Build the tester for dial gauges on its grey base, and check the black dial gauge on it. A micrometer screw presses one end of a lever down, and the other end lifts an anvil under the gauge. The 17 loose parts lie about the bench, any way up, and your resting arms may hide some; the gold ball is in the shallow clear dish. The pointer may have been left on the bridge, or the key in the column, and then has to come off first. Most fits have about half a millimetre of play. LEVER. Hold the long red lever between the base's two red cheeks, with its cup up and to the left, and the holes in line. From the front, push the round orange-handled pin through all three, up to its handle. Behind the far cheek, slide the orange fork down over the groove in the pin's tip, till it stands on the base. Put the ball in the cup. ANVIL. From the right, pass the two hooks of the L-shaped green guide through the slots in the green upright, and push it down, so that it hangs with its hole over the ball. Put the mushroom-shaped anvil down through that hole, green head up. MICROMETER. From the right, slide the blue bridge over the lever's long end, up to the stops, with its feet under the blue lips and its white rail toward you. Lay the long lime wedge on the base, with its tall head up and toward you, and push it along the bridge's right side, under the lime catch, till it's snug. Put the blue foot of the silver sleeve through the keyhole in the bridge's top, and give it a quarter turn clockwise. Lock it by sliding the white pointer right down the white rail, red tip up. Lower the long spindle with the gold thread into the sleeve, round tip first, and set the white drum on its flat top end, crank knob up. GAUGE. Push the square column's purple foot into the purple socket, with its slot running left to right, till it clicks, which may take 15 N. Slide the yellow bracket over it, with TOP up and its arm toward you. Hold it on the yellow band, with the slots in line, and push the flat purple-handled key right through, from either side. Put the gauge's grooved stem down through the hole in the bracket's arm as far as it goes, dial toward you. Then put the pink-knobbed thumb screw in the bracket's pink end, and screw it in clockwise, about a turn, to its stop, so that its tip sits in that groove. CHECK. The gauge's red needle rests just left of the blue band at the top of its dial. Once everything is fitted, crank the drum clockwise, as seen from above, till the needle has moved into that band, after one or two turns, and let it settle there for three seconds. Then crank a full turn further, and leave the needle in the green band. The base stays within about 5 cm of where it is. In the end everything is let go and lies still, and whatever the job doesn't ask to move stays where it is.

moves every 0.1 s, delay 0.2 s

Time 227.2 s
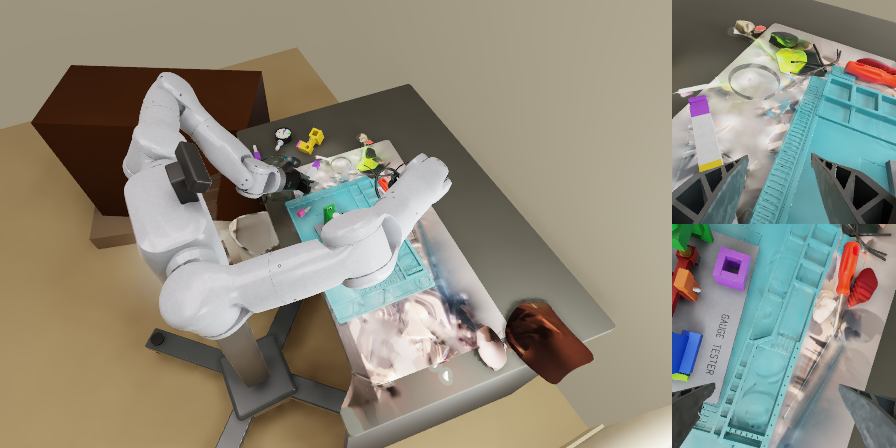C555 R543737419493594533576483563081e505650338 L480762472560562550571488430042e385683481

R505515502507512514500 L492505511498484507500
R504516502507512514500 L492505512498484507500
R503516501507512514500 L493509517499486505500
R503517500507512514500 L496513519499490503500e506508498
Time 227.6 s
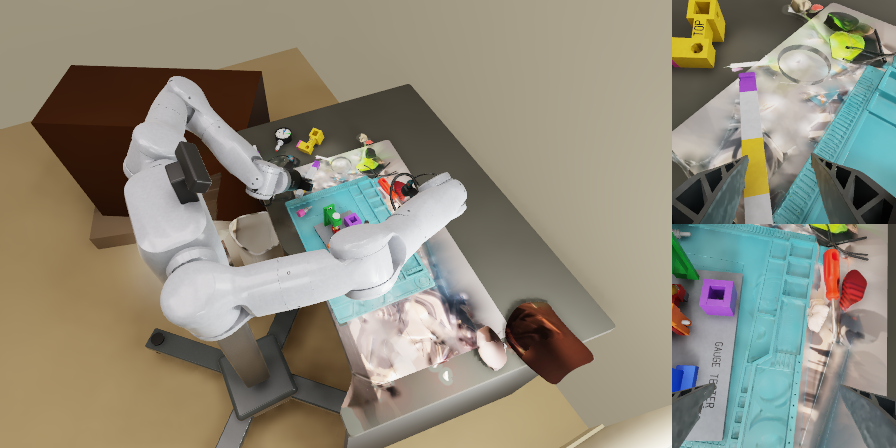C555 R545742420481587545588494548081e507660337 L473765476538570560587495450042e391686481

R501519499507512515500 L498509513500495502500
R500520498507512515500 L499505503
R498522497507512514500 L500502499
R496521497506511513500 L501500500
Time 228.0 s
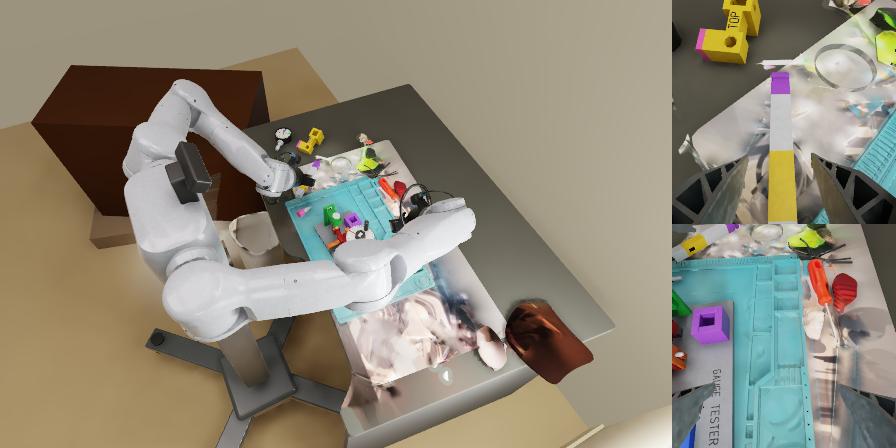C555 R546747421474577558594508533081e508670336 L472769482528572564592499461042e394688480

R497516496503507509500 L501500500
R497512496501504505500
R496510498501503503500
R494510497501502502500
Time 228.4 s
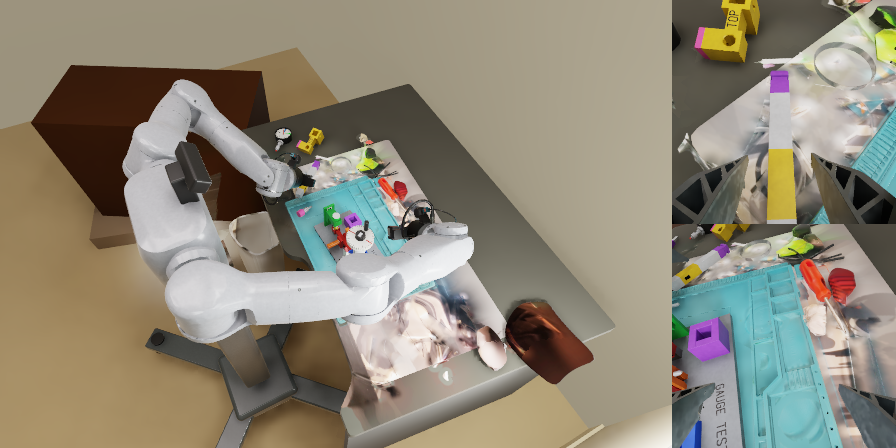C555 R545754420471568567596520522081e508679333 L472769482528572563592499461042e394689480

R494508497501501502500
R496506498
R497505499501501502500 Le504495502
R497505499 Le504494502
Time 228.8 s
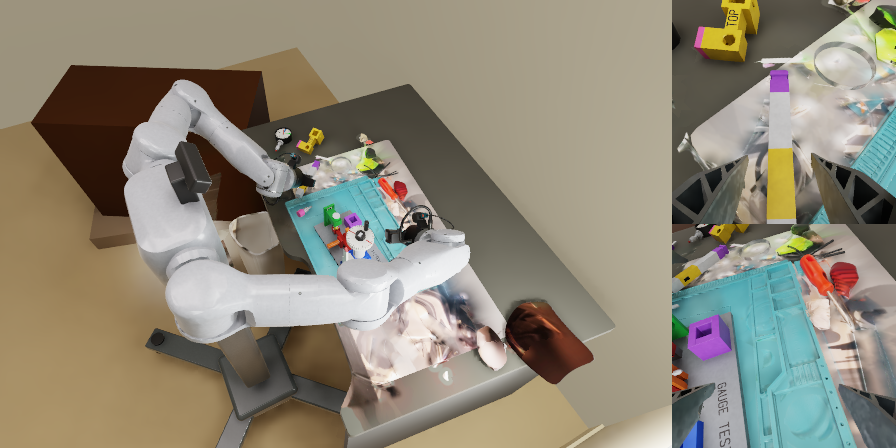C555 R543757419470566569595522520081e508680332 L472769482528572563592499461042e394689480

R497506498501501501500 L502497501
R497505499501501501500 L502498501
R497503499
hold
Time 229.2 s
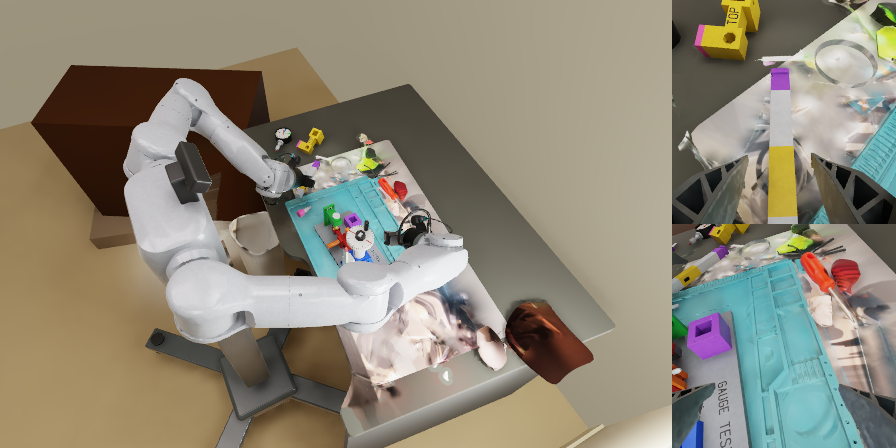C555 R542759419470565570595523519081e508681331 L471769481528572563592499461042e395688481

hold
hold
hold
hold
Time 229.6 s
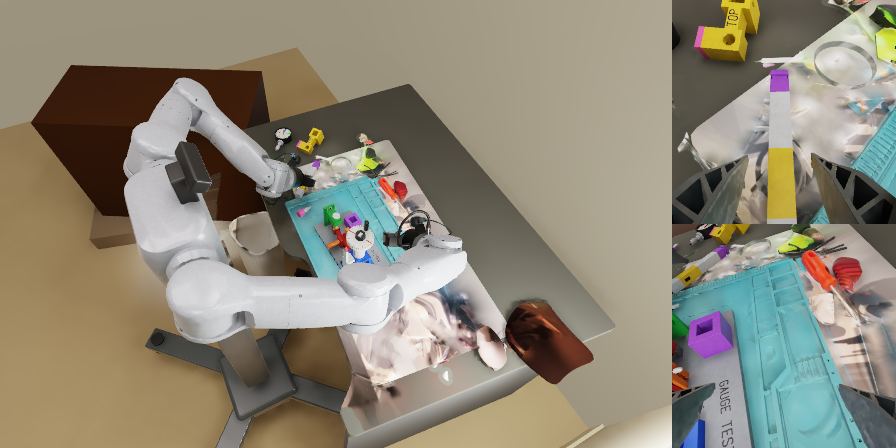C555 R542759419470565570595523519081e508682330 L472769482528572563592499461042e395687481

L502507505
L505513511
L505518515
L503520515
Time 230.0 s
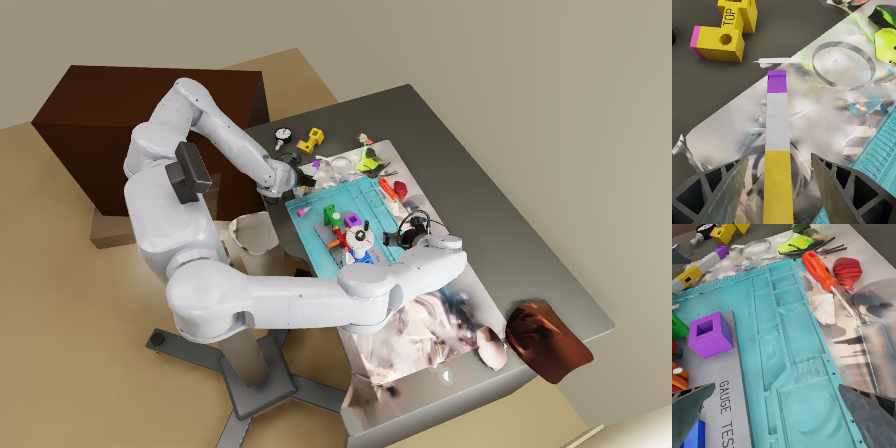C555 R541759419470565570595524519081e508682330 L473770483529572563592498460042e395688481

L500517511
L498513507
L497508501499499501466
L496505499499499501466
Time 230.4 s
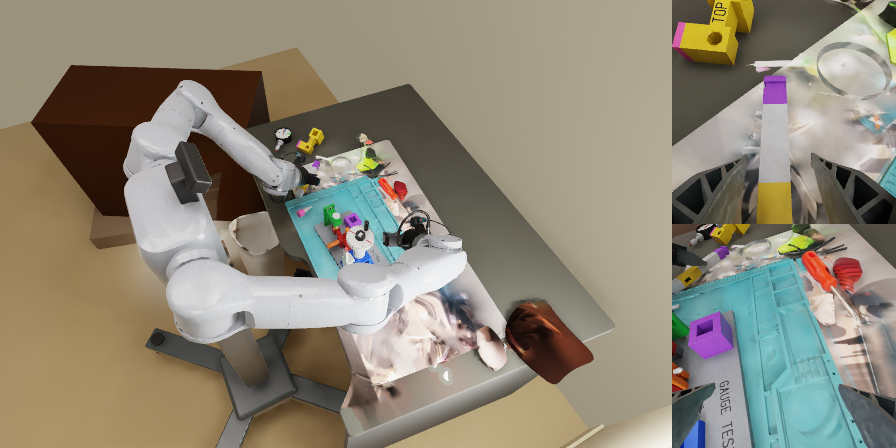C555 R541759419470565570595524519081e508682330 L476775489529572564592498461042e397689480

L497504499499500501479
L497503499500500501489
L497503499500500501489
L497503499500500501489
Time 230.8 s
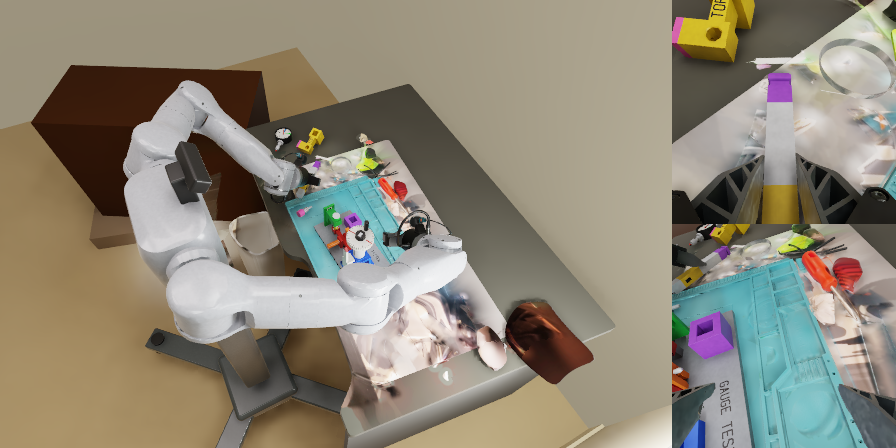C555 R541759419470565570595524519081e508682330 L476776489528572563592498461020e397689480

L497501499
L497498499
L497491499
L499484500
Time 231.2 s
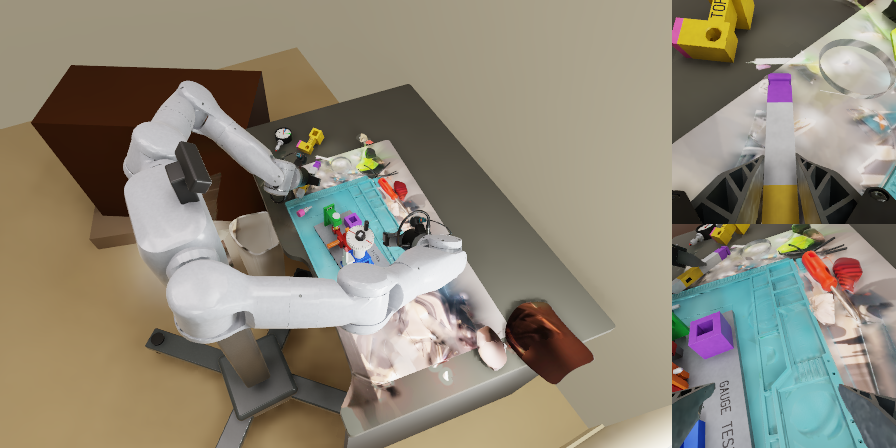C555 R541759419470565570595524519081e508682330 L476776489528572563592498461020e397689480

L502478502
L505474504
L504482503
L504490503
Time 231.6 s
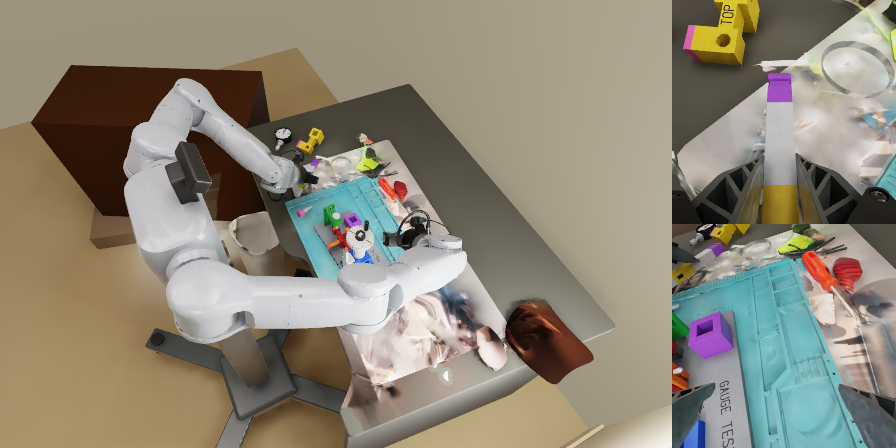C555 R541759419470565570595524519081e508682330 L474772488527573563592500461020e395688481

L503495503
L503495503
L503495503
L503496502
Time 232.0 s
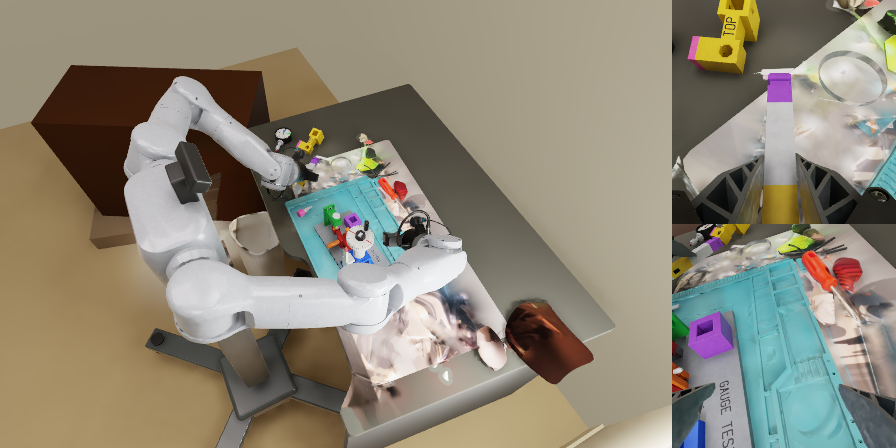C555 R541759419470565570595524519081e508682330 L474770488527573563592499461020e394686481

L502498501
hold
hold
hold
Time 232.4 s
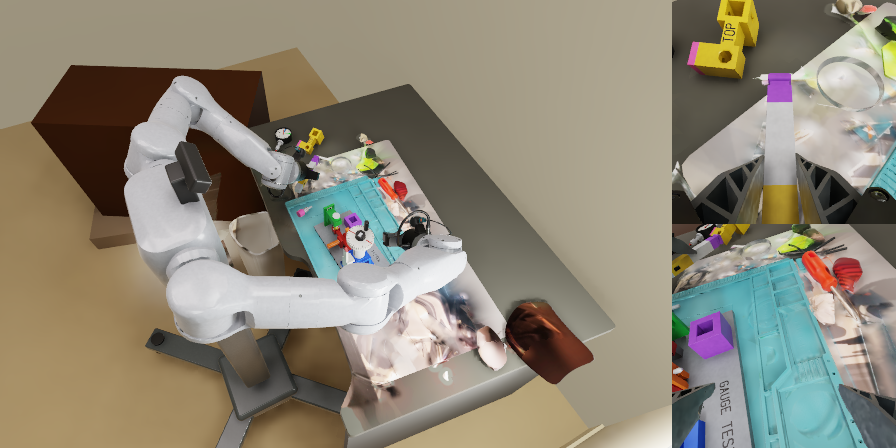C555 R541759419470565570595524519081e508682330 L475769488528572563592499461020e395686481

L511497500501503498490
L522496501502505497490
L525495499504511494490
L522495497505515492490
L513498496505516492490
L509500495506516492490
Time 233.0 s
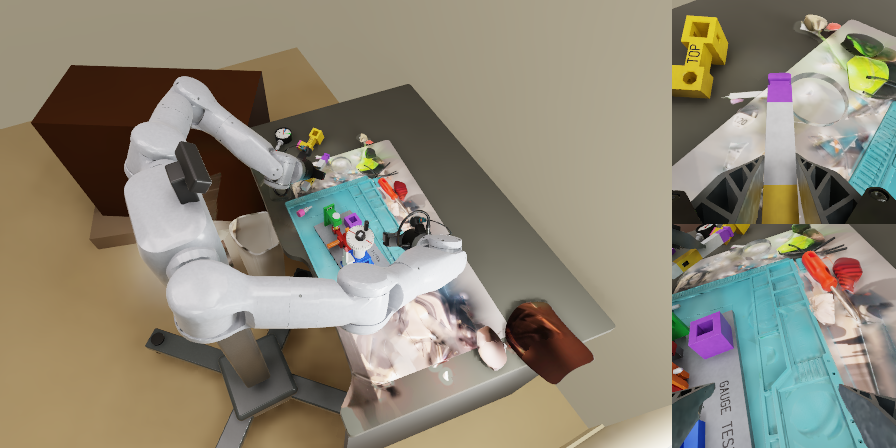C555 R541759419470565570595524519081e508682330 L484766488540567562587494451020e395686481

L506502494506516493490
L506503494505516493490
L505502495505516493490
L504503496506515493490
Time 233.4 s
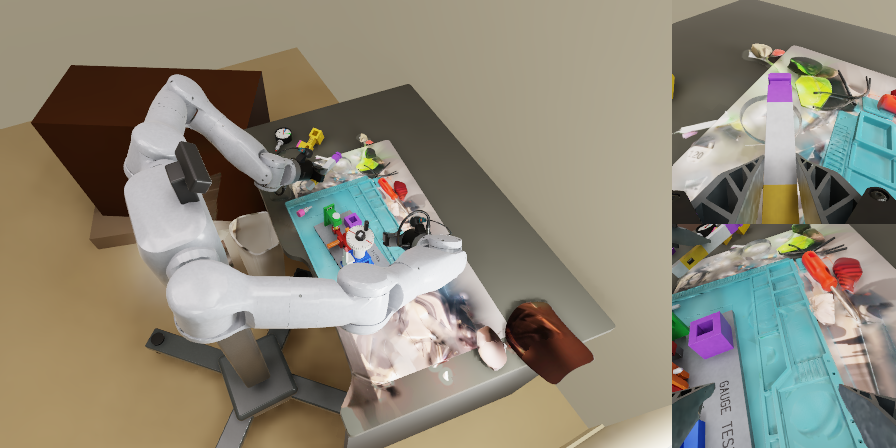C555 R541759419470565570595524519081e508682330 L490763486563555555571488430020e390685481

L504503496506515493490
L505503495506516493490
L505502496506516493490
L504503496506515493490
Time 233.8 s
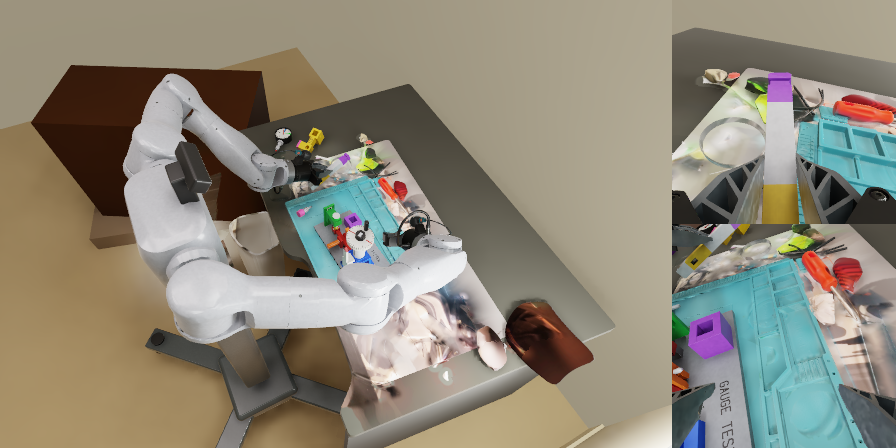C555 R541759419470565570595524519081e508682330 L495761484581541542551487415020e387684481

L504502496506515494490
L505503494506516494490
L505502494508516495490e498507498
L505503493509516496490e500508498
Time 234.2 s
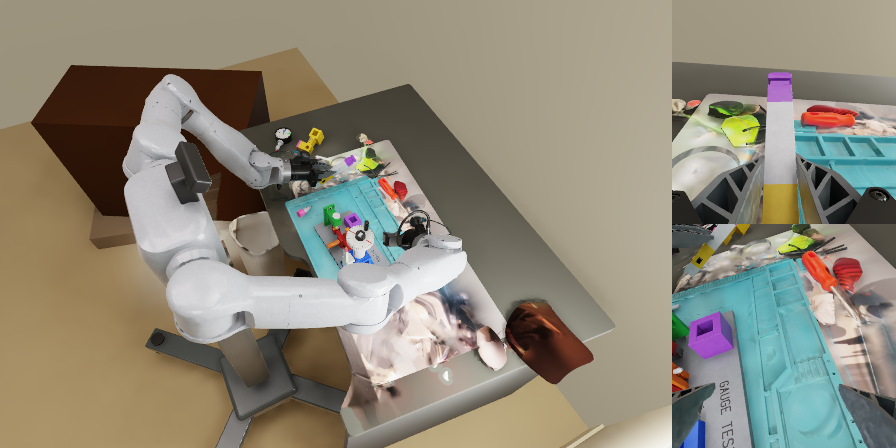C555 R541759419470565570595524519081e508682330 L499759482593528525528491405020e386685480

L505502493508516496490
L506501493508517496490
L506500494509516496490
L507499494510516496490
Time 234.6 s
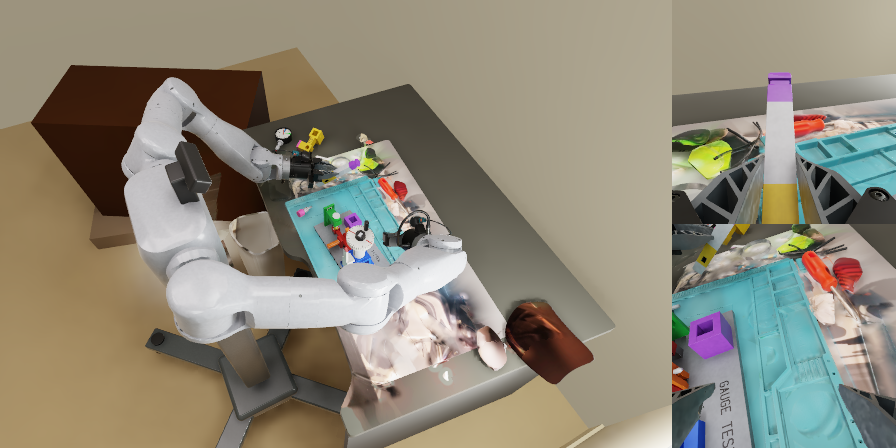C555 R541759419470565570595524519081e508682330 L501759479598519504504501400020e386687480

L508497493510517496490
L509496494509516496490
L509496494509516495490
L508496493510517495490
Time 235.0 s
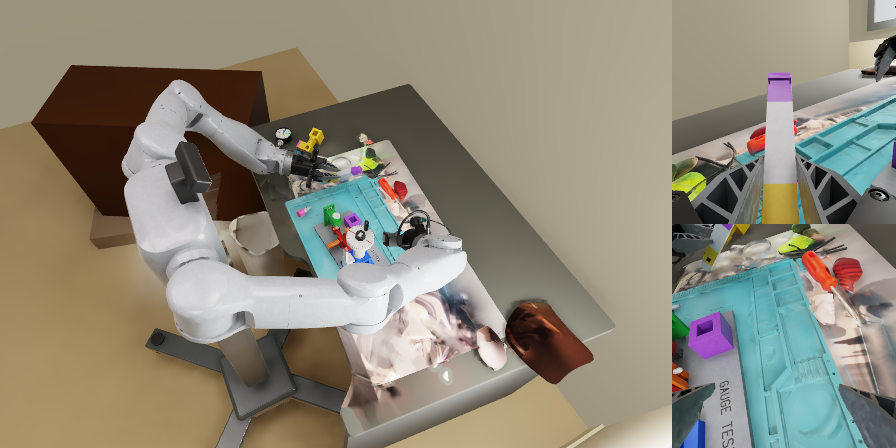C555 R541759419470565570595524519081e508682330 L504758475597514483480515403020e390689480

L508496493510516495490e513513496
L509495494509516495490e514514495
L507498493509515496490
L505502492511515497490
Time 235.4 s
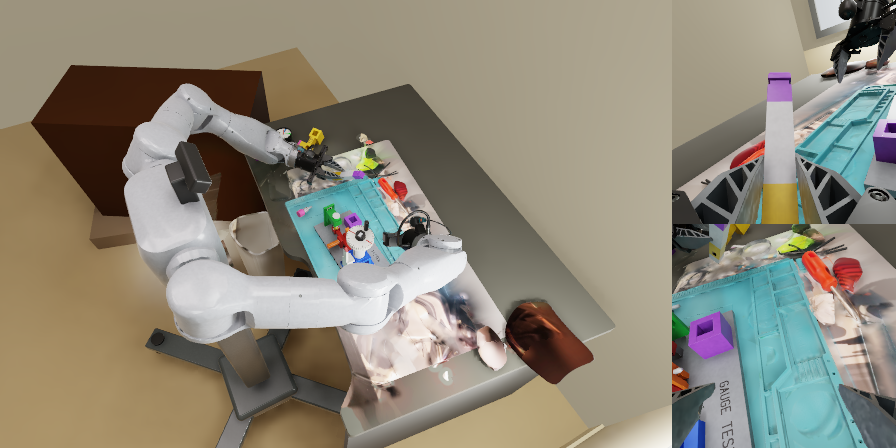C555 R541759419470565570595524519081e508682330 L507755472591511461459530414020e396692479

L506498492512515497490
L508495494513514498490
L508495493514513498490e511503498
L508495492514513497490e510503497
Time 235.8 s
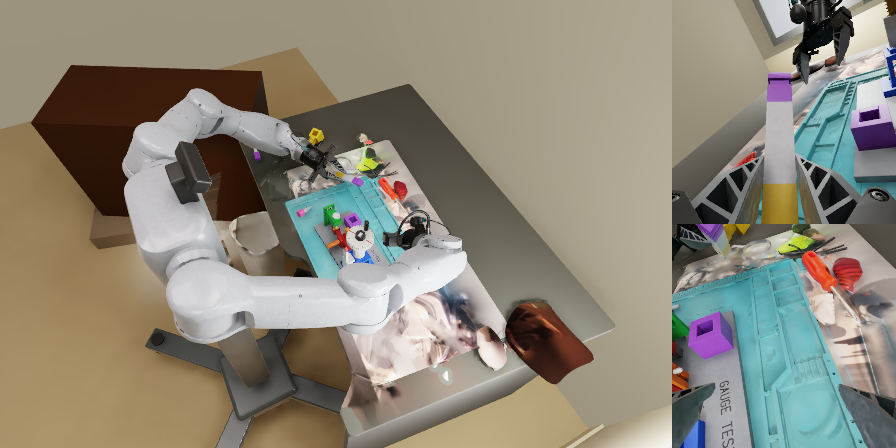C555 R541759419470565570595524519081e508682330 L508755469581516444443545431020e403694478

L507495493513512497490
L504499491514513499490
L507493492514513498490
L506494491514514498490
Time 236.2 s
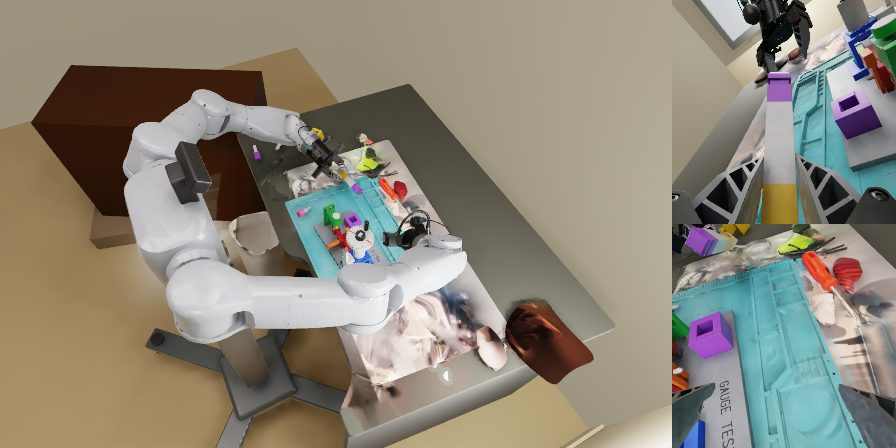C555 R541759419470565570595524519081e508682330 L510754466570526434434558453020e407694477

L506495491514514498490e513500497
L506495491514514498490e512502497
L507493491513512497490
L504498490514512498490
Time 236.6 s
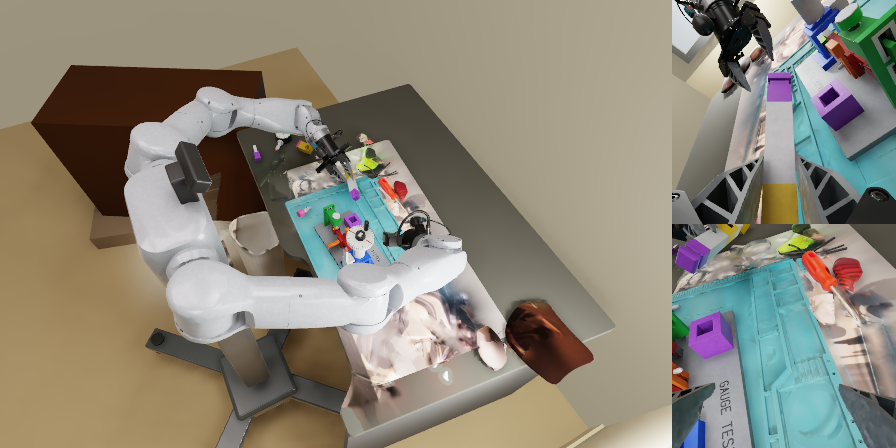C555 R541759419470565570595524519081e508682330 L512752463556540428428567481020e413692477

L506493490515511497490
L506493488516510497490
L505493489517509497490
L504492491517508497490e494497503
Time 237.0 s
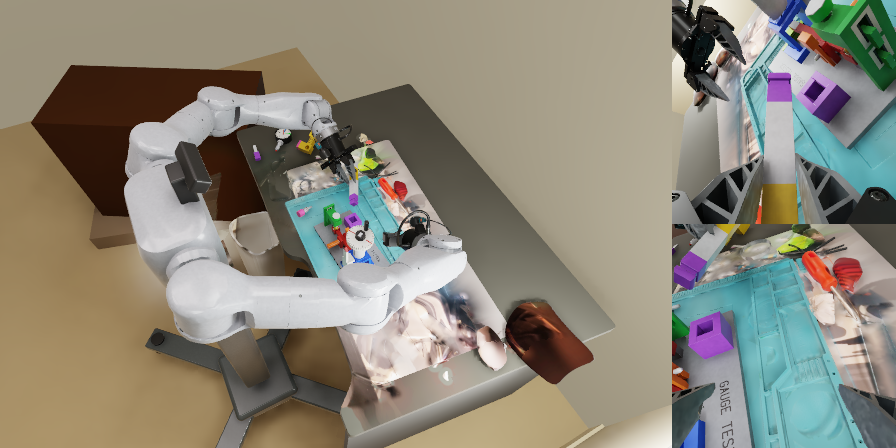C555 R541759419470565570595524519081e508682330 L513752460546555430429570508020e415691477

L504492491517507497490e494497502
L503494489516507497490
L500499489517507498490
L502495489518507497490
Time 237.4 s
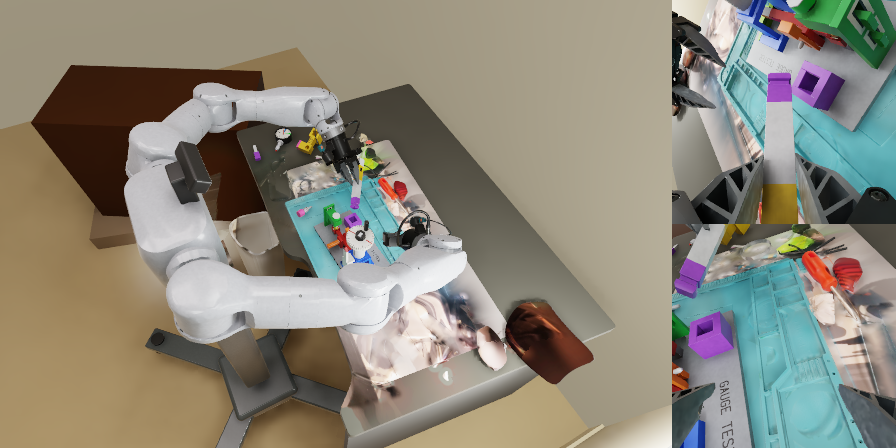C555 R541759419470565570595524519081e508682330 L515750457542570442434567534020e413689478

L501494489518508498490
L500495489518508498490
L501495490518507497490
L501495488518506497490
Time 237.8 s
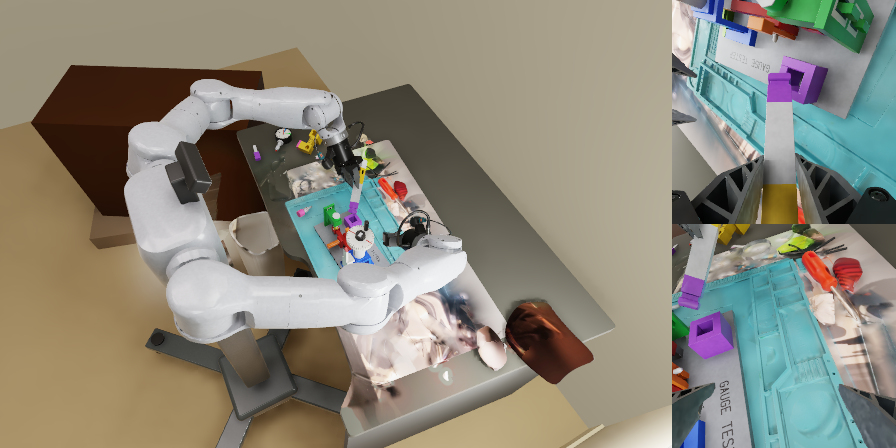C555 R541759419470565570595524519081e508682330 L515749454539582458441558556020e412686479

L500495489518504496490
L500495488518503495490
L499496488518502495490
L499496488518501494490
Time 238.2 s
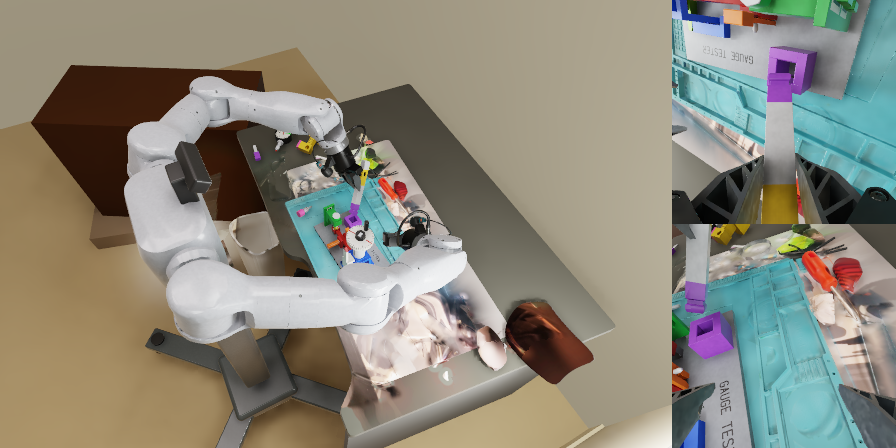C555 R541759419470565570595524519081e508682330 L516747451542588478448543573020e412685479

L499496487518501494490
L498496485518501494490
L498496484518501494490
L497496484517501494490
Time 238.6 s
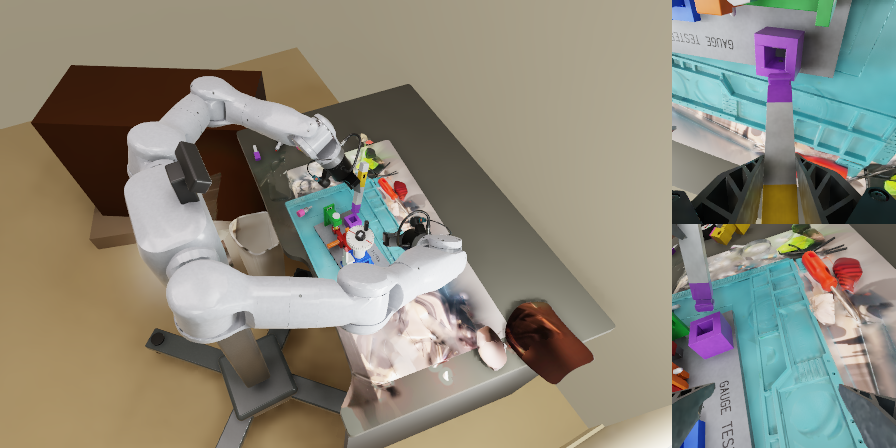C555 R541759419470565570595524519081e508682330 L516745448550586503450527583020e413685479

L496497483517501494490
L495498482517501494490
L495502484510501497490
L494507486504501500490
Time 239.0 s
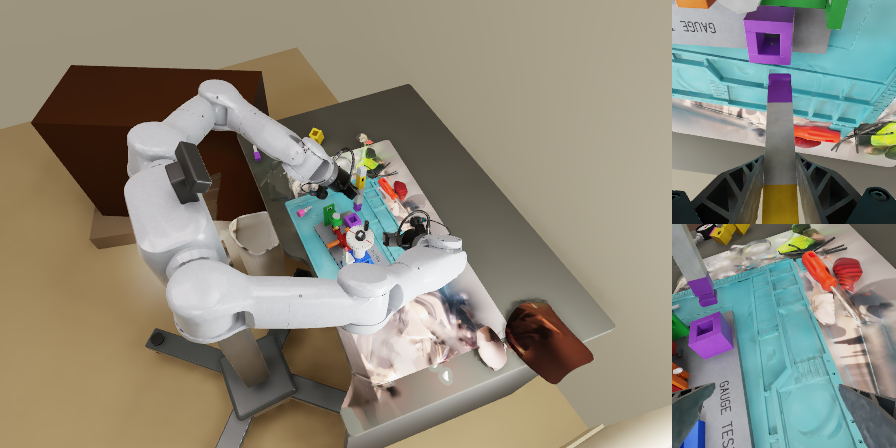C555 R541759419470565570595524519081e508682330 L516741445559577525451509587020e417687477

L494507491503500500490
L493508490
L493508490502501500490
L493507492e506497499
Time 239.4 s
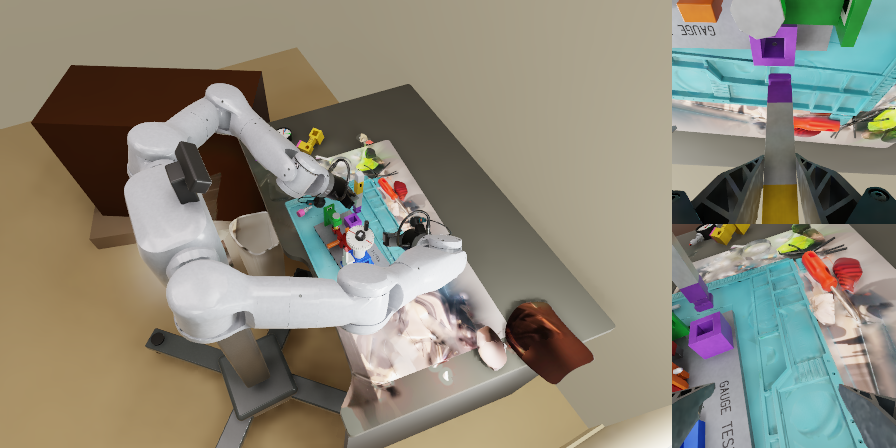C555 R541759419470565570595524519081e508682330 L514742441561573531452503588020e421688476

L493508490502501501490e507496498
L496503493503501500490
L499501495
L499501497
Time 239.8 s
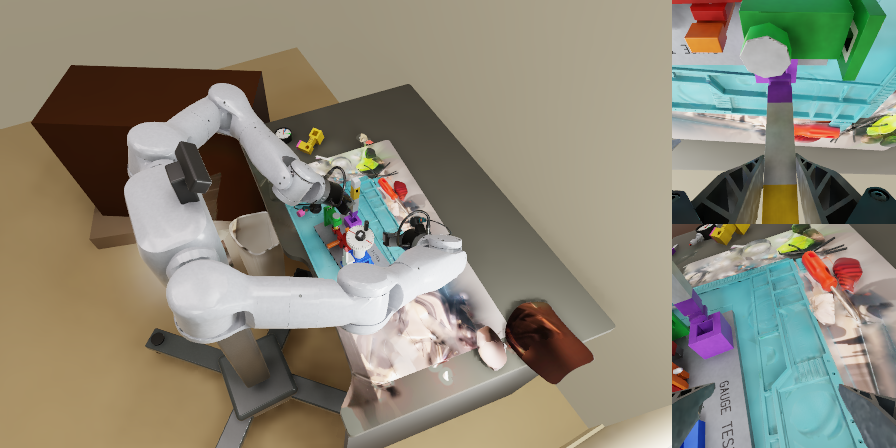C555 R541759419470565570595524519081e508682330 L512744438561572533452501588020e422688475

hold
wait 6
L500503500500499500490
L500506499
L500508499
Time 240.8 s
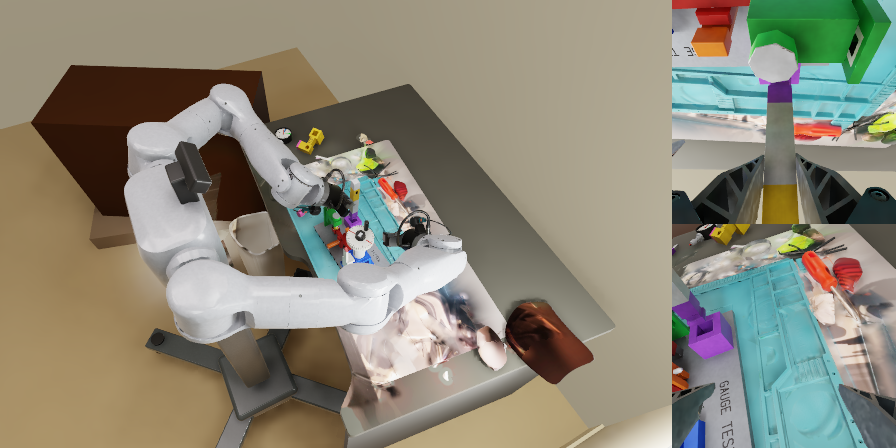C555 R541759419470565570595524519081e508682330 L512744437562571533452500588020e423688475

L499509500
L499511500
L499512500e503496500
L498513500e504495500
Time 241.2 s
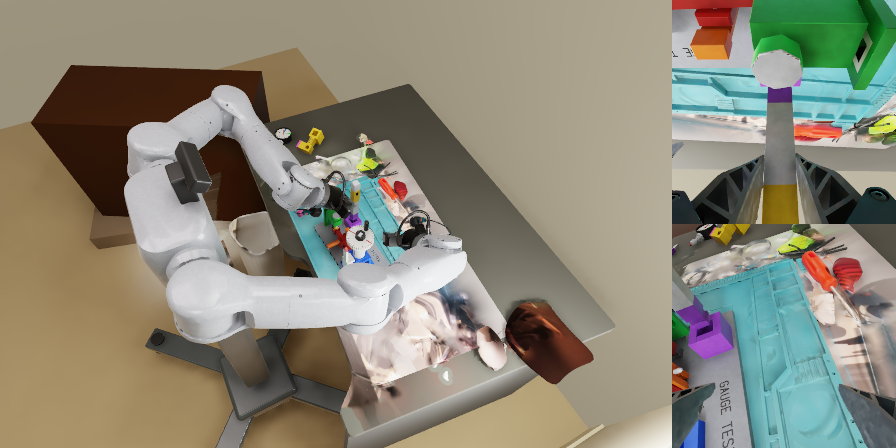C555 R541759419470565570595524519081e508682330 L512746437562570534452500588020e424689474

L500509501
L501509500
L501510500
L500507501
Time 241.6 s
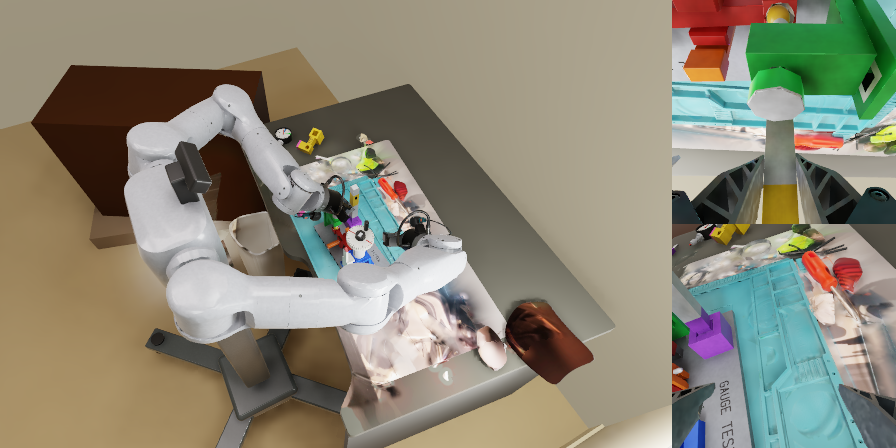C555 R541759419470565570595524519081e508682330 L512750437562571534452500588020e425688474

L500507500
L499509500
L499510500e503497500
L498512499e504496499
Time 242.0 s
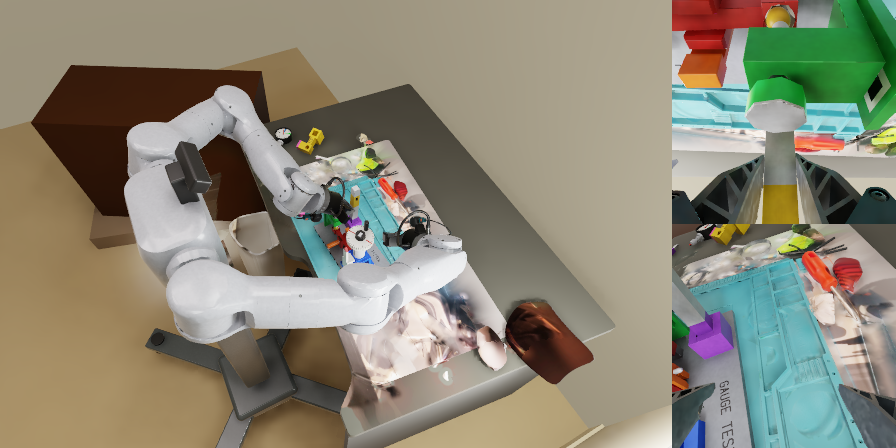C555 R541759419470565570595524519081e508682330 L512751437562570534452500588020e425689474

L500500500500500500490
L500500500500500500490
L500496500
L500497500
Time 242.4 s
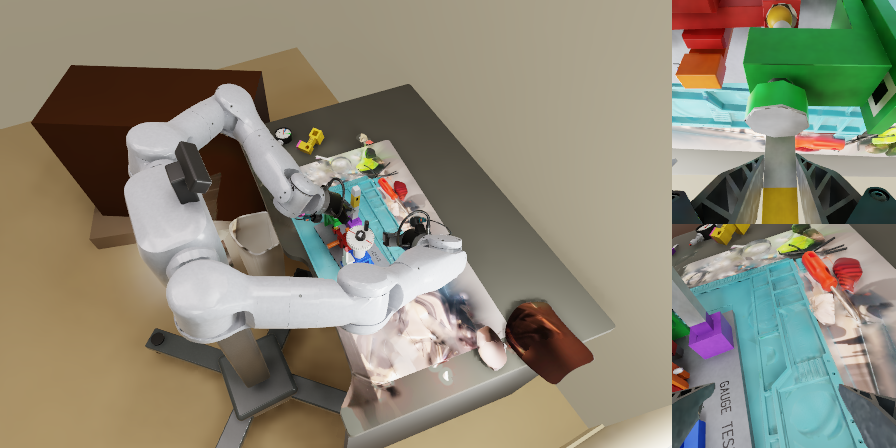C555 R541759419470565570595524519081e508682330 L512752437563570534451501587020e426688474

L500497500
Le497504500
Le497504500
hold
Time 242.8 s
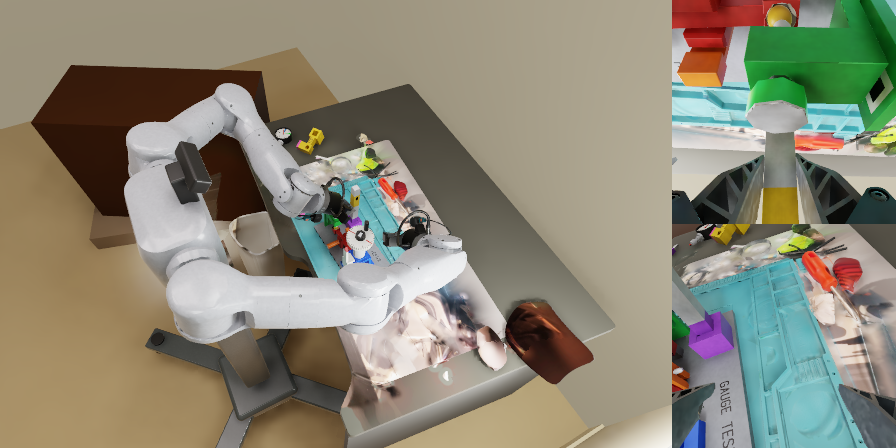C555 R541759419470565570595524519081e508682330 L512751437563570535451500587020e426687474

hold
hold
L500500500500501499490
L500499499501501498490
L500502499
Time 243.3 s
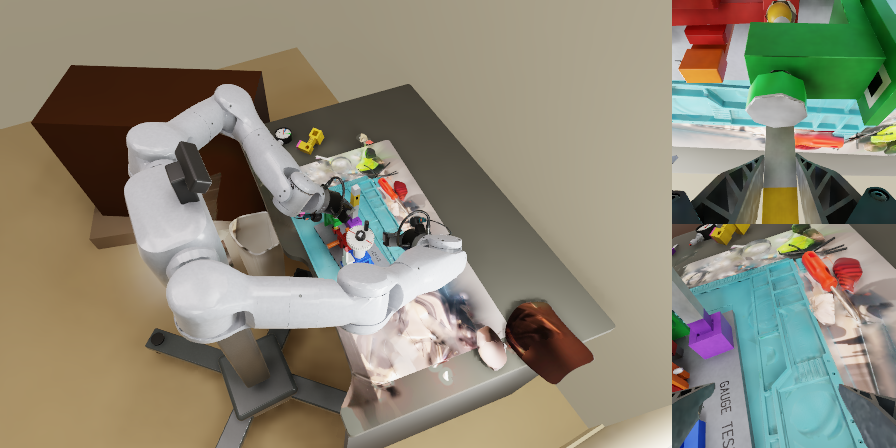C555 R541759419470565570595524519081e508682330 L512751437563570534451501587020e425688474

L500506500
L500508499
L500509499
L500508499e504496499
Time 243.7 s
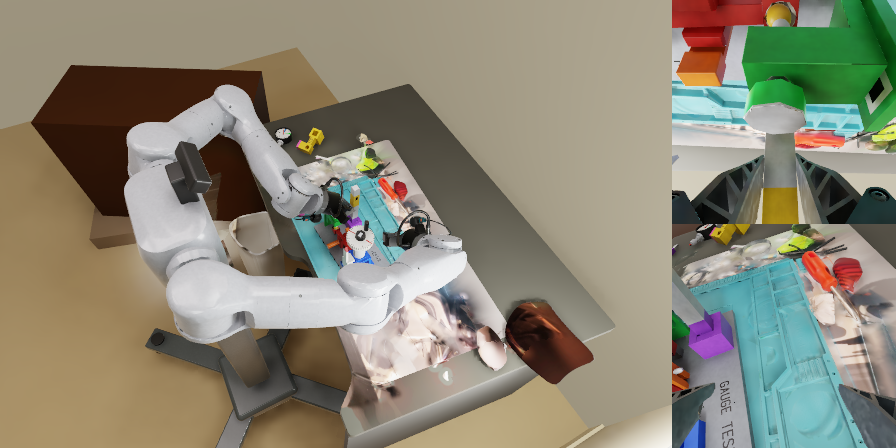C555 R541759419470565570595524519081e508682330 L512751437564568535452501588020e425688474

L498511499e504496499
L500500500500500500490
L500500500
hold
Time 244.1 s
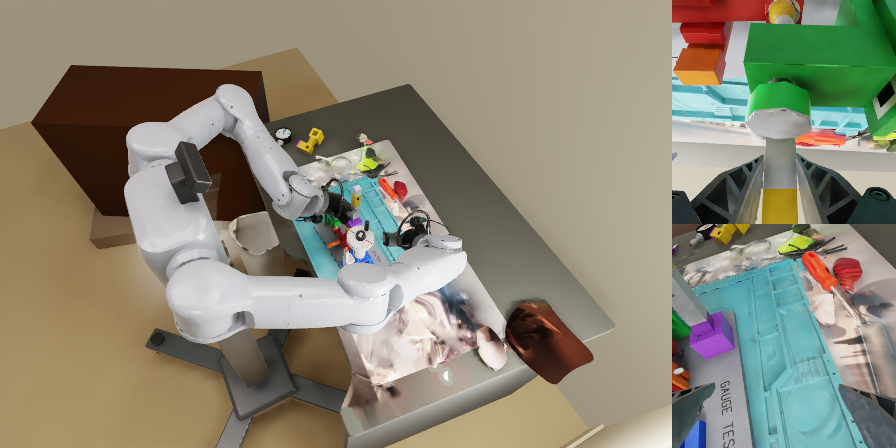C555 R541759419470565570595524519081e508682330 L513752438566567535451502587020e426688474

hold
hold
L498501499501501498490
L497499498502501496490
L497503499502501497490
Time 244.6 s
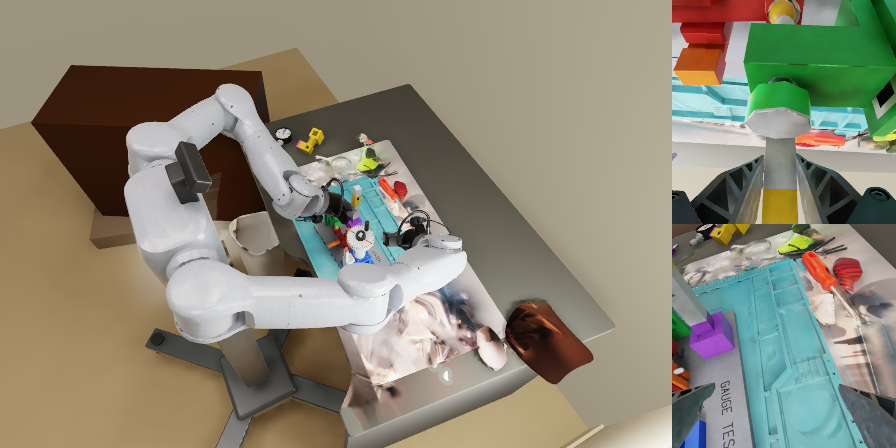C555 R541759419470565570595524519081e508682330 L513752438566567535451502587020e426688474

L498507499
L499510499
L499512499
L498512499
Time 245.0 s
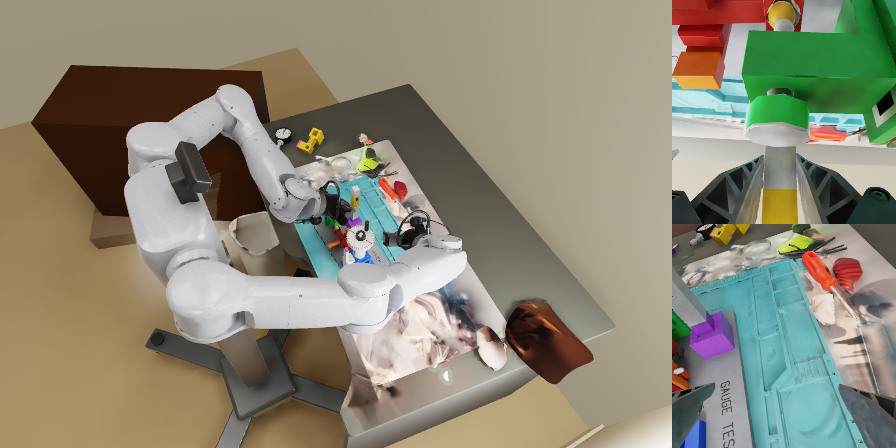C555 R541759419470565570595524519081e508682330 L513752437569563536452503588020e425688474

L496514499
L495517498e504500498
L500500500500500500490
L500500500
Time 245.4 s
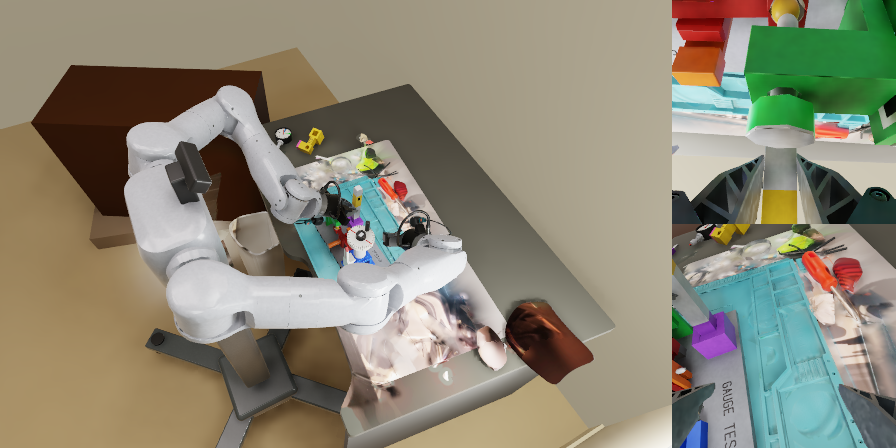C555 R541759419470565570595524519081e508682330 L514752438570562536451504587020e426689473

L499500499
hold
hold
hold
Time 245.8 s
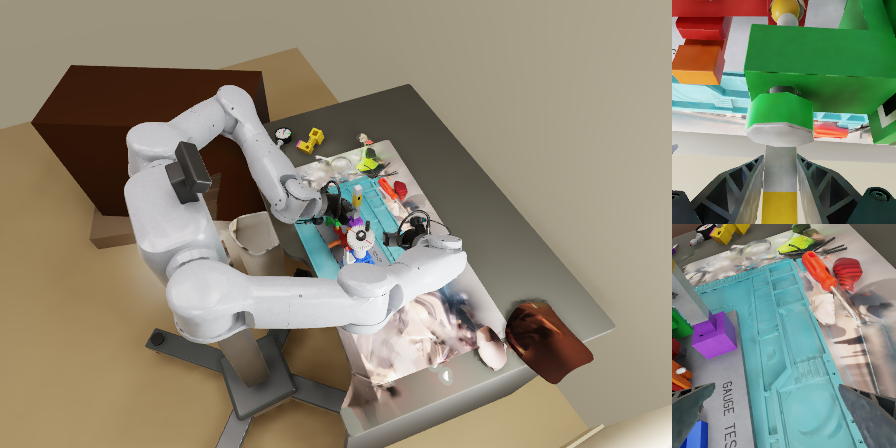C555 R541759419470565570595524519081e508682330 L514751438570562536451504587020e426688474

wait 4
L500499500501500498490
L499498499501500497490
L499502499
L500507500
L500510500
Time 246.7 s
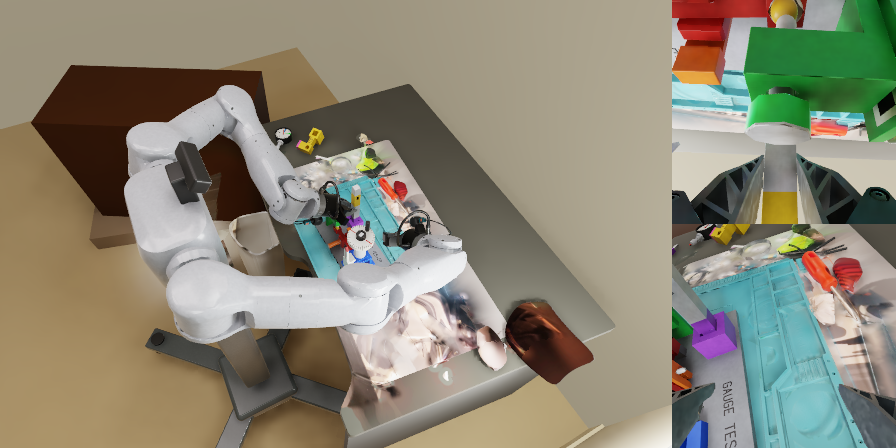C555 R541759419470565570595524519081e508682330 L513751437571560537452504587020e426689474

L500511499
L500509499
L500509499
L500510499
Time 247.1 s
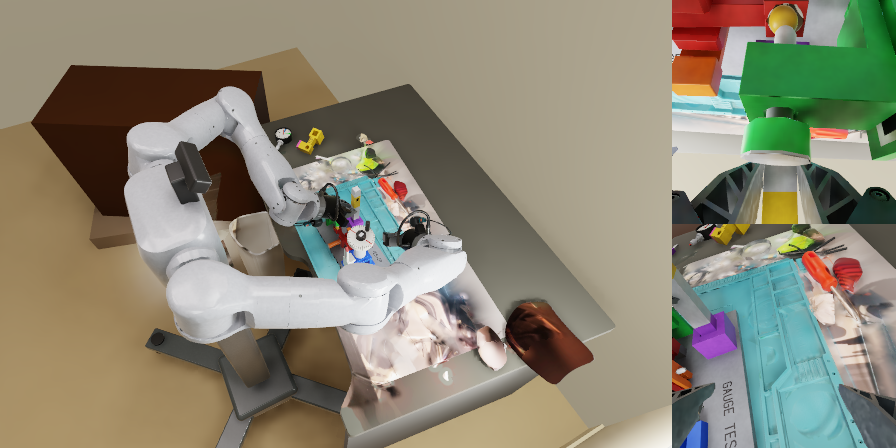C555 R541759419470565570595524519081e508682330 L513753438571560537452504587020e426689473

L500509499
L499507499
L499506499e504499498
L499506499e504499498
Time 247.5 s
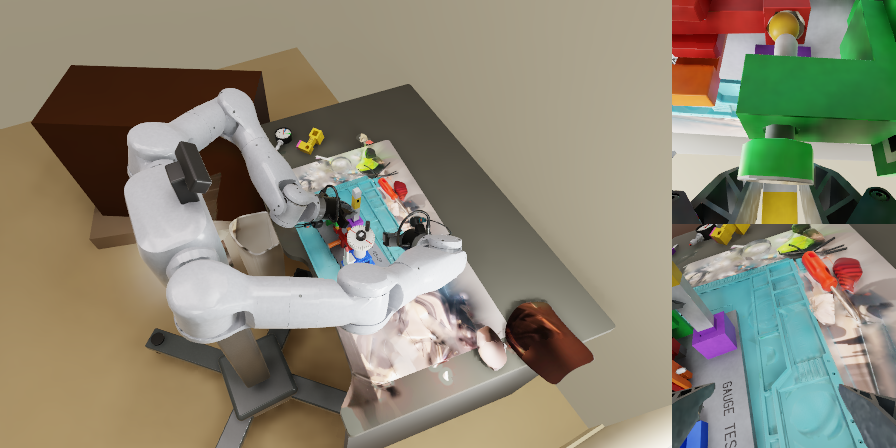C555 R541759419470565570595524519081e508682330 L514754438571559537451504587020e426690473

L499506498
L499505499
L499505499
L499505499
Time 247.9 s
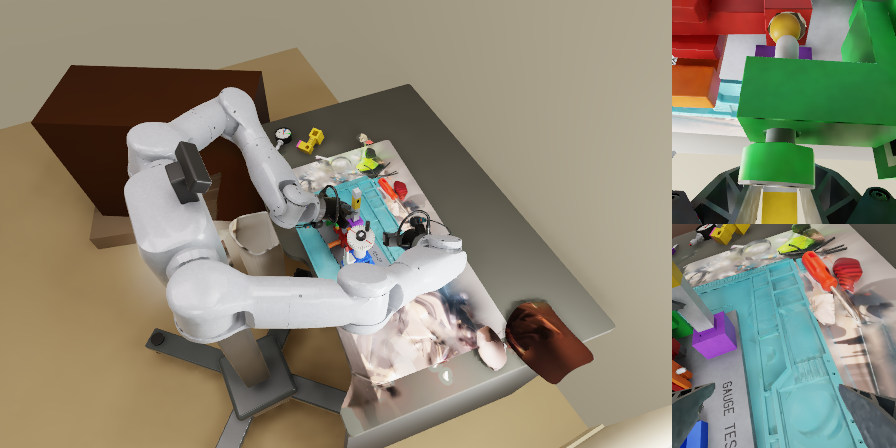C555 R541759419470565570595524519081e508682330 L514755438572559537451504587020e426690473

L499505499
L499503499500500500490
L499501499501500499490
L499499499
L499497499501499499490
L499500499
L500503499
L501505499
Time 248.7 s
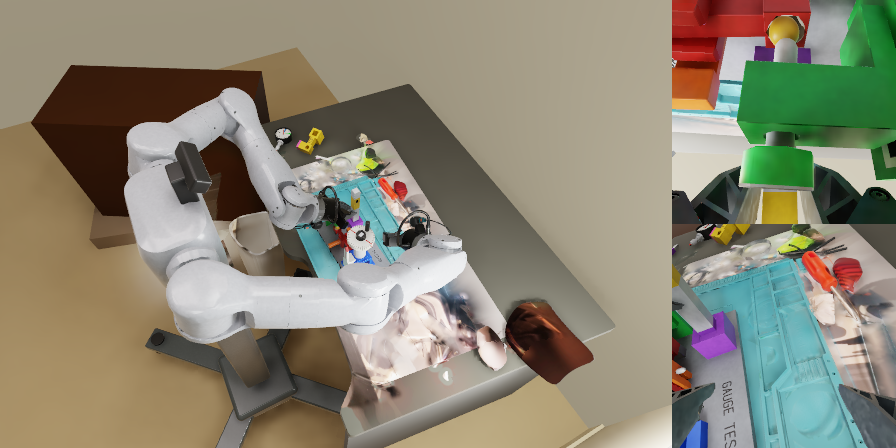C555 R541759419470565570595524519081e508682330 L513755438572558538451504587020e427690473

L501506499
L501505499
L500504499
L500503499
